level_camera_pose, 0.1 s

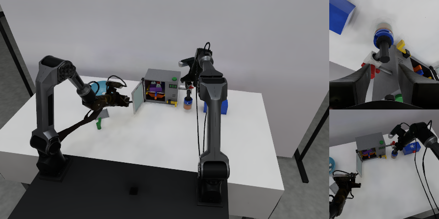R 133 704 1012, -15 94 32, -90 0 -43, 39. L -200 758 973, 51 47 72, -82 0 57, 15. Camera 888, 0 65 76, 100 0 0
R533676503485594532410500457039 L450690493551547572418500557015

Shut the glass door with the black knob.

L458689489551547572418500557011
